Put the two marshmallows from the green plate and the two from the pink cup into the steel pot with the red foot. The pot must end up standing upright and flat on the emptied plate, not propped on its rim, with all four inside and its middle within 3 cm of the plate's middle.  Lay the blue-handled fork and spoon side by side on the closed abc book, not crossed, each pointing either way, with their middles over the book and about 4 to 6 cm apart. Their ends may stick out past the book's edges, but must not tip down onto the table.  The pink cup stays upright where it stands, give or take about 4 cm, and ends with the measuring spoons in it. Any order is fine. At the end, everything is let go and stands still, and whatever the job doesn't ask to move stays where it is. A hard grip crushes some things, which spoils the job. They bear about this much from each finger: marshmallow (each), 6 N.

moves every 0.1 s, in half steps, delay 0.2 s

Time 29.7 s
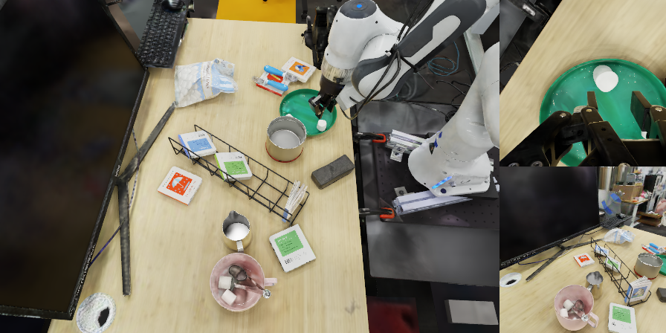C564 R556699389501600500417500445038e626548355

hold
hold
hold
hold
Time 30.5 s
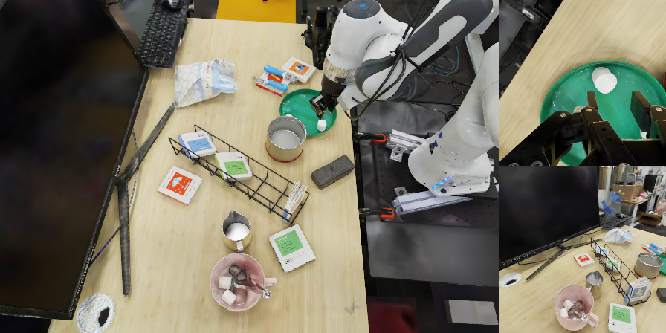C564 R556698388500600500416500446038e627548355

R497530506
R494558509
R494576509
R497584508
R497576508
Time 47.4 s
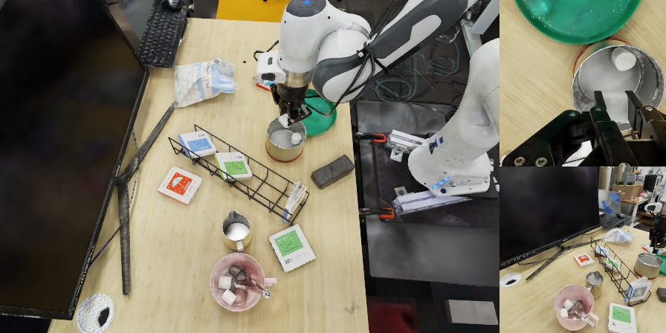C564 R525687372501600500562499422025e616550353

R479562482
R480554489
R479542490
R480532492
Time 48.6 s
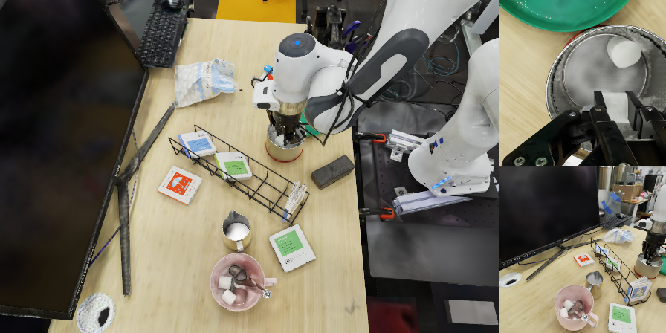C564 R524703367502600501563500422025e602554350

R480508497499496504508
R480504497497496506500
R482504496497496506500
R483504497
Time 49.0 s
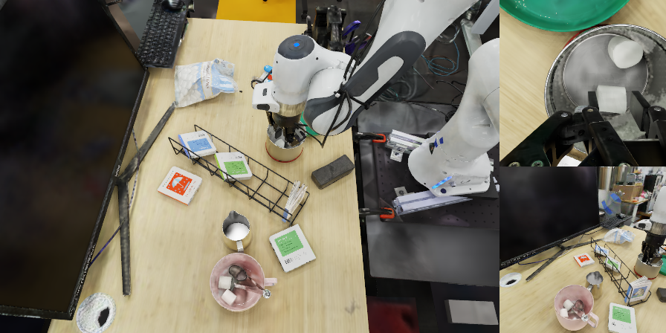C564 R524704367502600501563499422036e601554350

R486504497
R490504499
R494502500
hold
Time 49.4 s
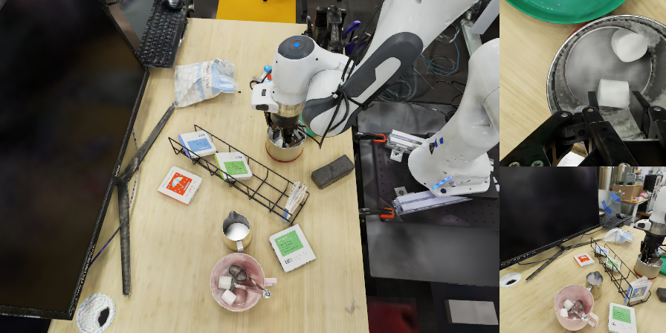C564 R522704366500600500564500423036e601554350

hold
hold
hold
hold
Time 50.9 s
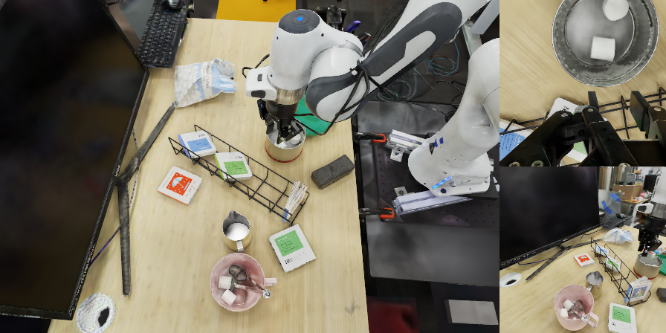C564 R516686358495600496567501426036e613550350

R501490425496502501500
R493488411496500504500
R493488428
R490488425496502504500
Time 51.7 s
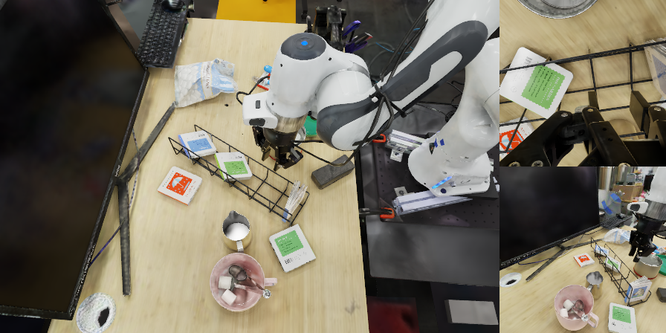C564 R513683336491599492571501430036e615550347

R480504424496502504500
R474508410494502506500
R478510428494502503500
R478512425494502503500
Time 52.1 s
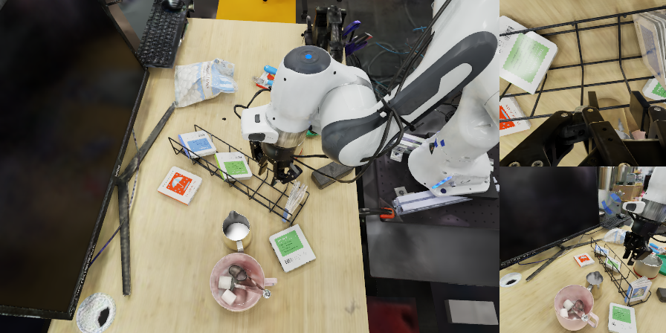C564 R511682325487599489573502432036e614550345

R476512422494502503500
R473512411494500506500
R478510428
R478512425496502504500
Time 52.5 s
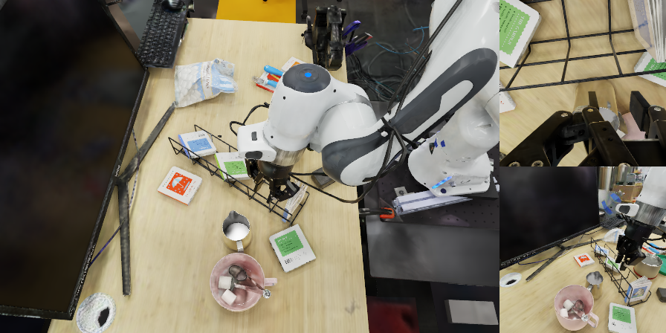C564 R508682314485598485575502433036e611551342

R476514419494502503500
R473514408493500504500
R477514427
R477516424494502503500
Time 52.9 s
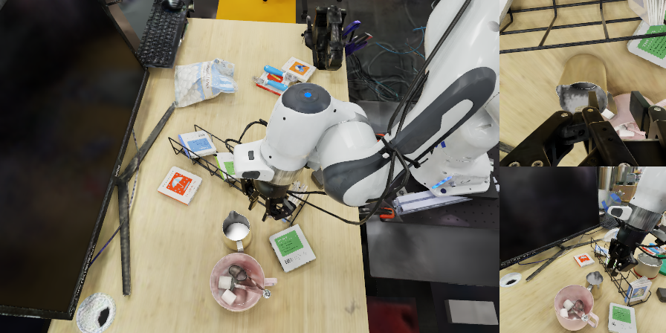C564 R505683303482597483576502435036e607552340

R474518421494502503500
R473518408493500504500
R478516425
R477520424494502503500
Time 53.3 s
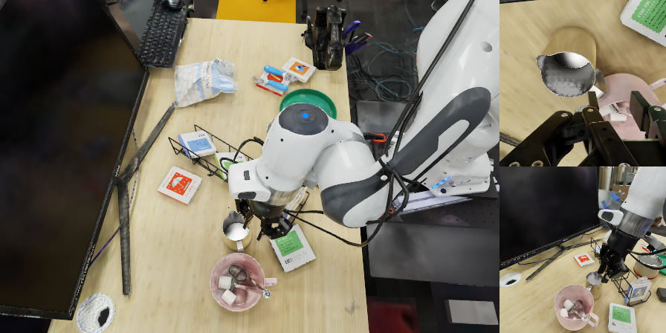C564 R502684292480596479578502437036e603554337

R476522425494502503500
R476522422494502503500
R478522425494502503500
R480524435
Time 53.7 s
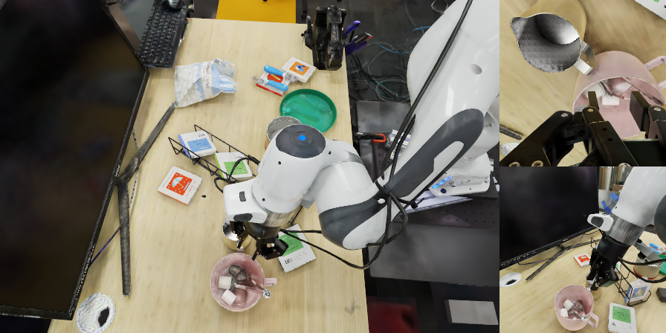C564 R499686282478595476579503439036e599557333

R483522446496502501500
R484520456
R489518463
R490516468497504500500
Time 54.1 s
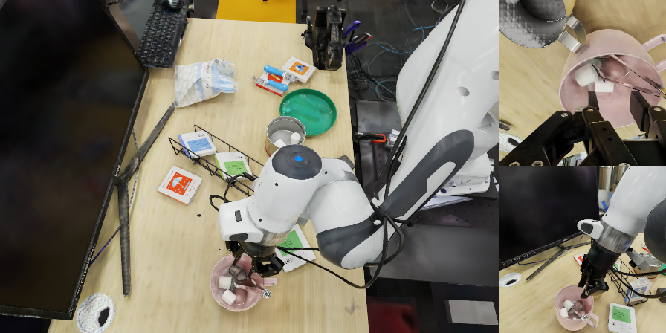C564 R496688273477594474580503440036e594560331

R491514469
R494512475
R496514476497504500500
R496516476
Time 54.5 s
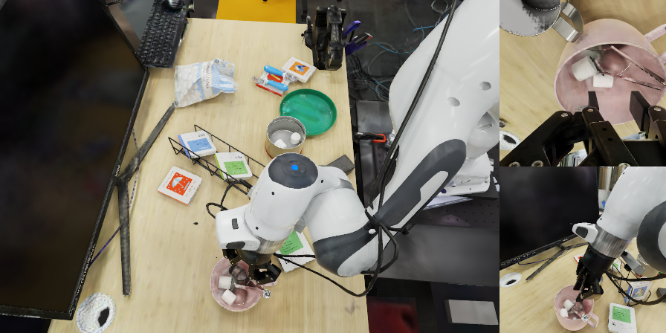C564 R495690270477593473580503440036e592562329

R497514480
R497512483
R499508487
R500506489
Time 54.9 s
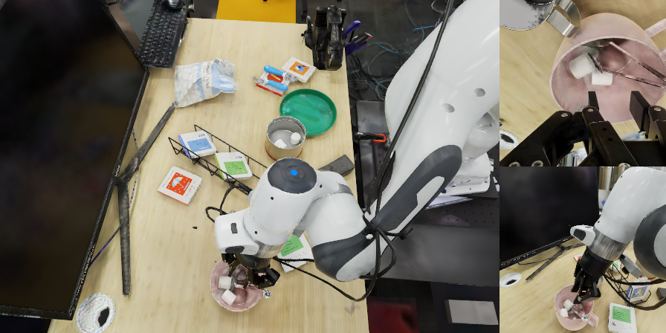C564 R494691268476593472580503440036e591563329

R500506489
R501506490
R501506490
R501504493
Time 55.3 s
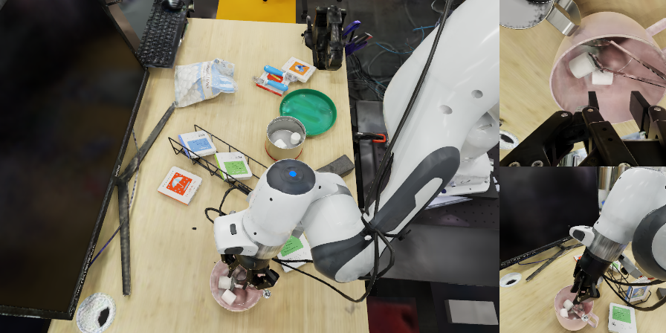C564 R494691268476593472580503440036e590563328

R500502497
hold
R497500506
R497500506
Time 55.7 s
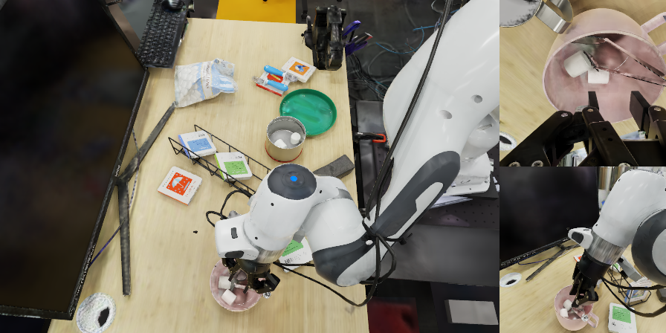C564 R494692266476593472579502439036e590563328

hold
hold
hold
hold
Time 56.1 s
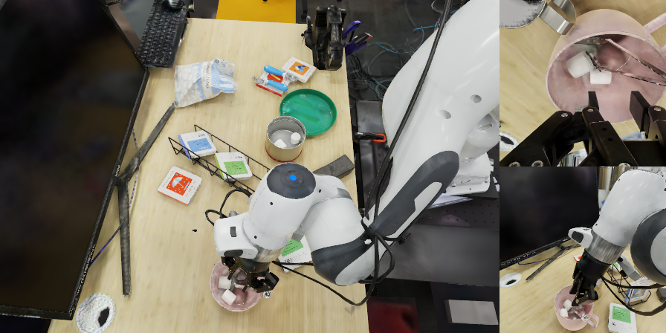C564 R494692267476593472579502439036e590564327

R490526493500496497500
R476552487503496494500
R474556486501494493500
R474566483503494494500
R477566483501494496500
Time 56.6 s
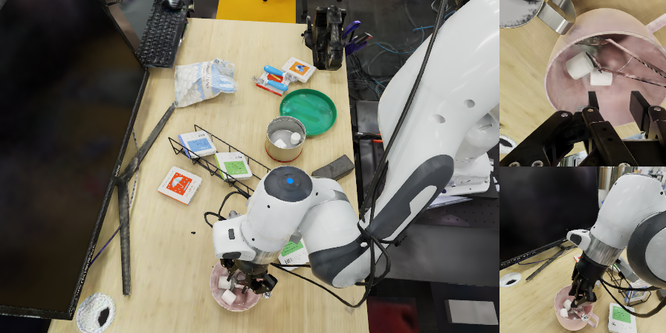C564 R493695266477593472579501439036e588565327

R480558483501494499500
R482550485501494501500
R484538485501494501500
R487530487501494501500
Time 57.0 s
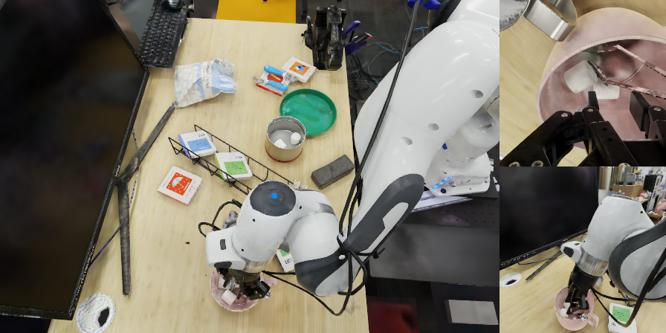C564 R491704264479594472579499438036e582571324

R489522492501494501500
R490516493501494504500
R492510497501494504500
R494506497503494503500
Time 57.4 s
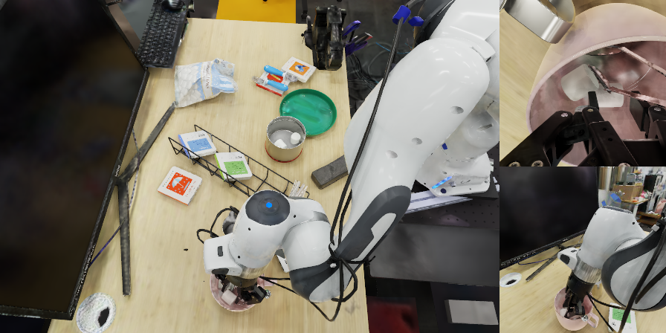C564 R489709262480594472579499438036e578575322

R497504497501494501500
R499504499501494501500
R499504499501494501494
R499504499501494501494
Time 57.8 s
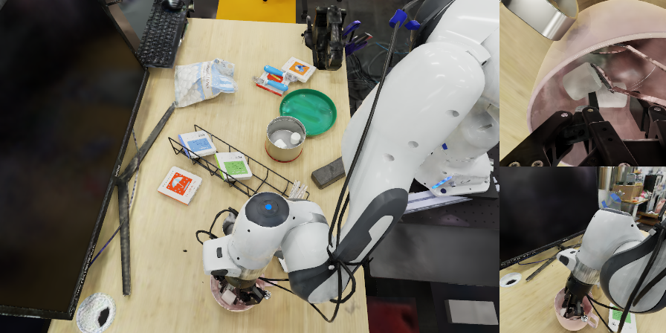C564 R489709262479594472579499439036e578576322

R499508499
R497508497
R497508497
R500500500500500500500
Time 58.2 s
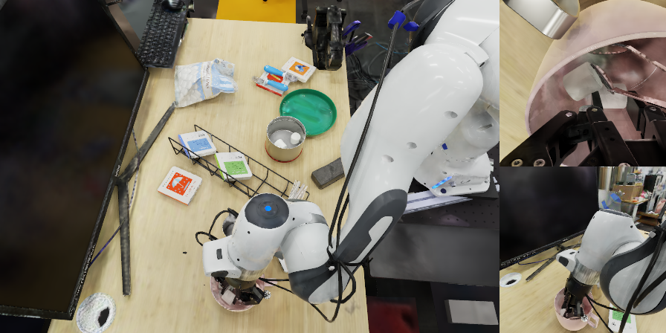C564 R489710262479594473580500440030e577576322

R500500500
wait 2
R500504500
R499508499500498500500
R499508499
R499508499
R500510500500498500493
R500510500500498500493
R500508500500498500495
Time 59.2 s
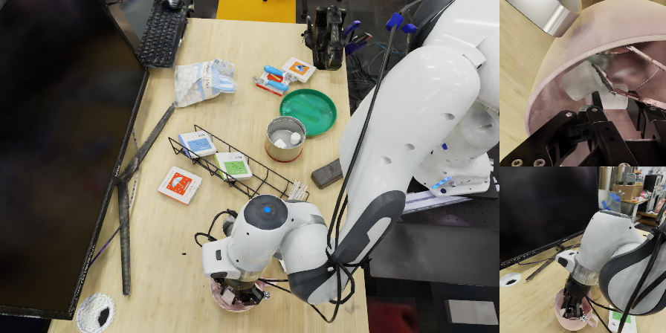C564 R488710262479594473580500440029e577577322

hold
R500494500
R499488499
R499476499
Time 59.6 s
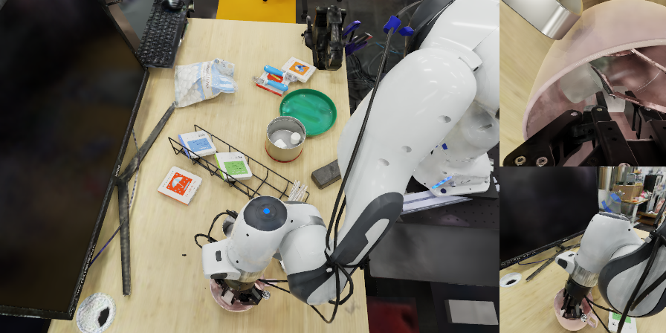C564 R488711261479594473581501441023e577577321

R499466499
R501452501
R507438507
R511444508
R516452510
R500500500500500500500
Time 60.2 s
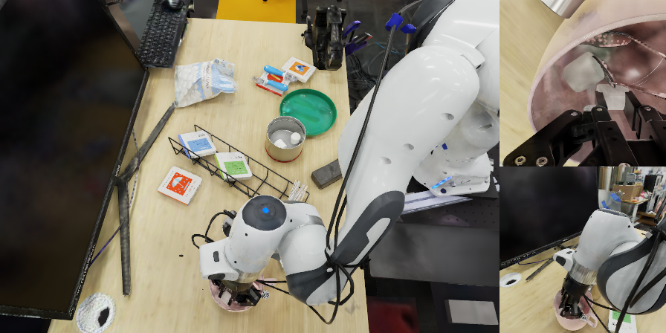C564 R486709260478593472581501441023e577577322

R500500500
hold
R497494500
R504486504
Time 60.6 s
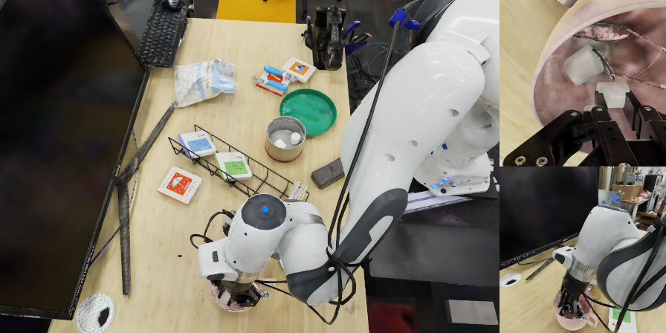C564 R486708260478593472581501442023e578576322

R510484510499504499500
R511468511
R514452514
R516452513
R518458513
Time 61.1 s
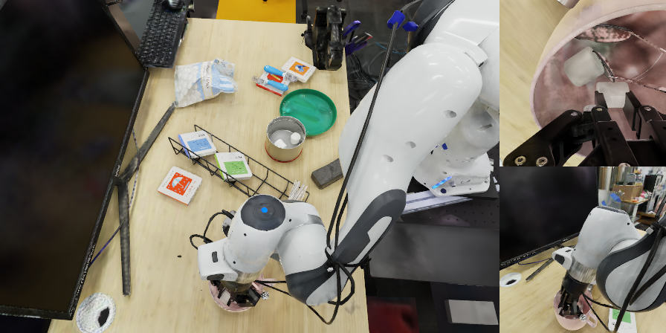C564 R486708260478593472581502442023e577576322

R524470513500504494500
R527478513500504494500
R523482511500504494500
R517486508
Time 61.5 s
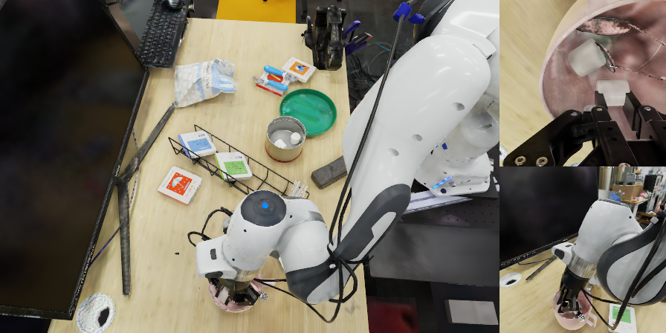C564 R485704261477593472581502442023e579574323

R510490504
R504496501
hold
R497504497
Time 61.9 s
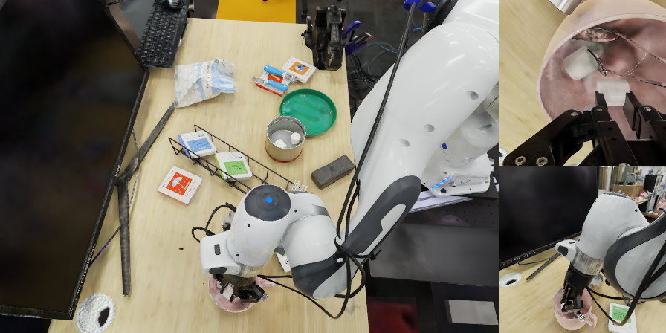C564 R488702262479594472580500440023e581572324

R494504497
R494504497
R494504497
R494504497
R494504497
R496504496
R496504496
R503468506
R511434517
R523404537500510500500
R536382555501520499500
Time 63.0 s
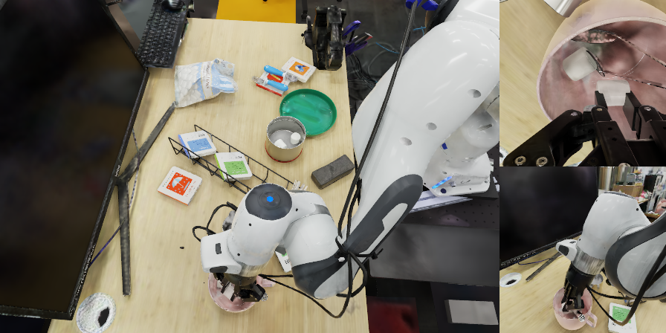C564 R488701262479594472580500440023e582571325

R548396579503532497500
R558420597506538497500
R556448589506534497500
R557466590506536497500
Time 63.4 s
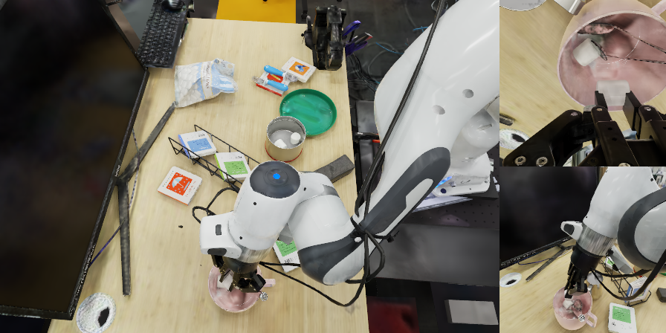C564 R489687268476593473573499432023e589564328

R553474592506538497500
R546478579504534499500
R544478583503536500500
R544476586503538500500
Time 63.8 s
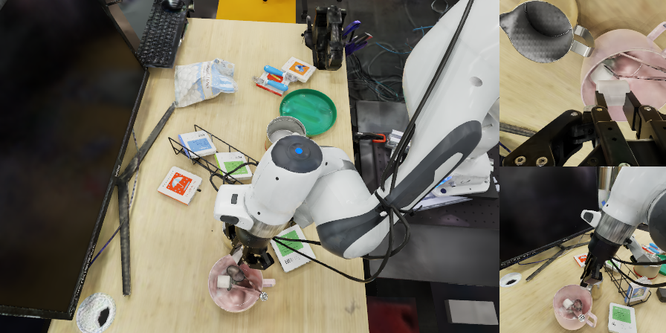C564 R494683280474595480559499419023e598558332

R540478576503534503500
R541478580503536503500
R543480585500538503500
R538482572500534503500
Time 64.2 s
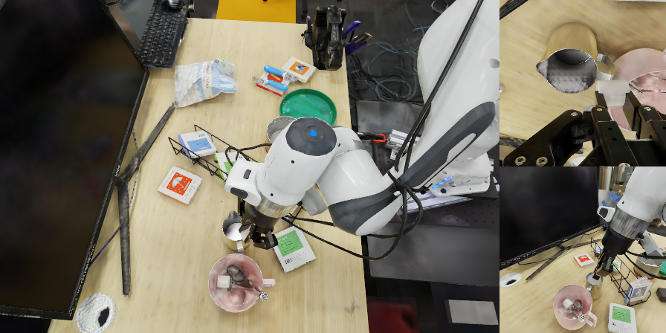C564 R498682292473595487543499410023e604555335

R540482576500536503500
R541482580499538501500
R537484571499532501500
R537486579499534501500
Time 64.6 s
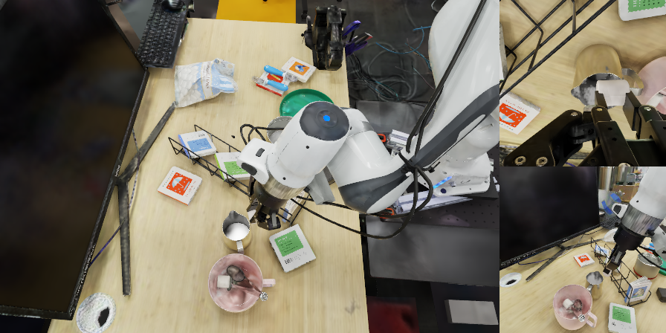C564 R502681304472596493525500403023e608552339

R539488586500538500500
R537488576500534500500
R540490582500536500500
R541490586500538500500
